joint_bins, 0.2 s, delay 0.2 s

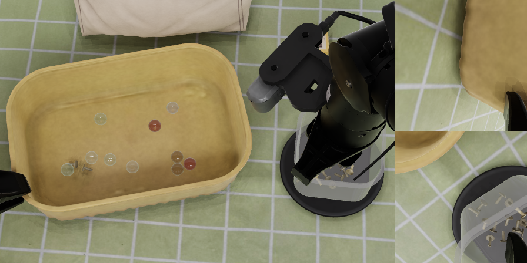R joints 25 113 -79 -1 56 -26, 358 -136 63, 8 4 -100, 77 -64 4, 12. L joints 8 102 -35 -83 52 52, 299 186 65, 40 -71 -58, 28 -50 82, 13. Camera 14 -15 865, 40 2 -91, 4 -100 -1

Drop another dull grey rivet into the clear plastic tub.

137 134 113 134 132 126 8 128 128 128 128 128 128 29
